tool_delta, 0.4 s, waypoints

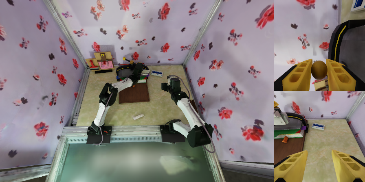R 255 746 501, -4 58 81, 100 0 4, 57. L 30 750 715, 16 23 96, -10 97 -21, 31. Camera 963, 0 86 50, 100 0 0

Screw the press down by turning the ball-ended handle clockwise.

R500500500500500500501 L448507462501476490494
